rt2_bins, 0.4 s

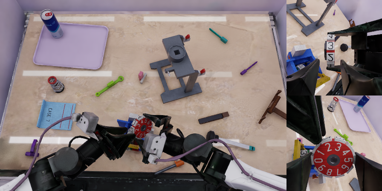R 185 13 180, 41 90 -14, 83 -31 47, 75. L 166 58 197, 71 -70 -12, -53 -63 56, 38. Camera 1 -10 907, 37 3 -93, 2 -100 -2

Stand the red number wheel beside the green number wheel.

0 128 128 127 128 128 128 153 133 124 121 133 131 131 141
